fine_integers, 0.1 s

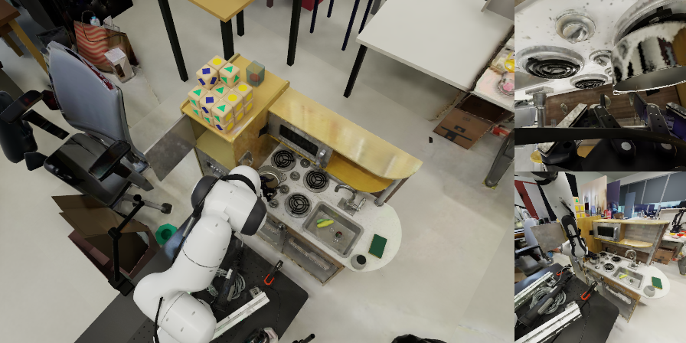R 646 145 103, 81 -20 -55, 30 95 10, 43. Camera 90 -229 1515, 35 30 -89, 65 -76 0
64607,14544,10341,3830,21142,-704,4322

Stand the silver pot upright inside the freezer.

64825,14186,7751,3800,21190,-761,4266
